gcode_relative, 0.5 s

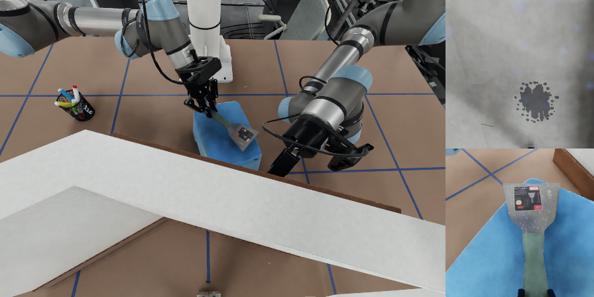R 426 19 177, 37 39 -85, 74 -67 1, 26. L 733 107 342, 69 -69 -21, 15 -15 98, 1. Camera 803 9 703, -41 7 -91, 6 100 5

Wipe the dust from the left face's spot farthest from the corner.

T1 G91 G1 X-0.3 Y0.0 Z-6.3 A0.2 B-0.1 C-0.5 S50.9
T2 G91 G1 X9.2 Y13.1 Z-0.1 A0.0 B0.0 C0.0 S1.2
